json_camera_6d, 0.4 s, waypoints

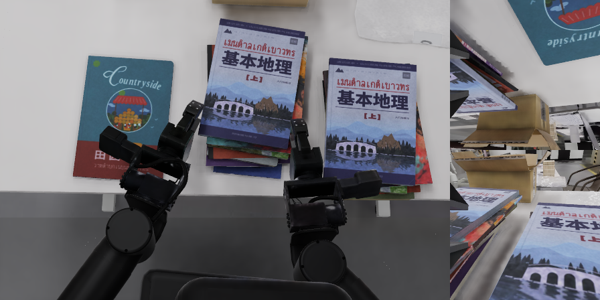R 145 -36 1096, -7 -74 67, 5 67 74, 37. L -62 -71 1103, 34 -67 66, 21 -63 -75, 36. Camera 1152, 0 -22 -98
{"right": {"position": [0.145, -0.036, 1.096], "rotation": [0.996, -0.086, 0.012, 0.049, 0.671, 0.740], "gripper": 0.037}, "left": {"position": [-0.062, -0.071, 1.103], "rotation": [-0.916, -0.394, 0.076, 0.207, -0.627, -0.751], "gripper": 0.036}}

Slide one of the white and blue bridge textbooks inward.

{"right": {"position": [0.142, -0.008, 1.091], "rotation": [0.990, -0.136, 0.026, 0.072, 0.671, 0.738], "gripper": 0.037}, "left": {"position": [-0.051, -0.032, 1.095], "rotation": [-0.927, -0.366, 0.078, 0.189, -0.638, -0.747], "gripper": 0.037}}
